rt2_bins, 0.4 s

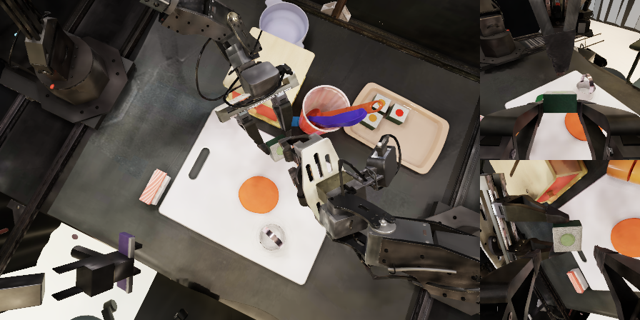R -3 -40 193, 40 54 -74, -45 -59 -67, 57. L 18 -11 159, -56 -74 -38, -80 60 1, 35. Camera -137 -9 707, 18 8 -98, 43 -90 0

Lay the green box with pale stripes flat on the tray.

0 128 128 128 128 128 128 2 128 128 127 128 128 128 255
